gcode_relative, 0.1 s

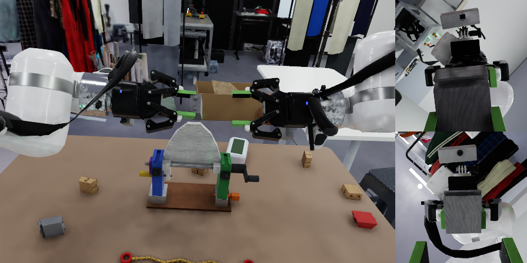R 453 -88 337, 9 99 -9, -70 0 -71, 64. L 447 14 343, 10 -99 -9, 71 1 71, 44. Camera -115 16 593, 87 -3 -49, -1 -100 6

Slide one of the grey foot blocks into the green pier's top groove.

T1 G91 G1 X1.1 Y14.9 Z-1.8
T2 G91 G1 X0.0 Y0.0 Z0.0 A0.0 B0.0 C0.0 S4.1
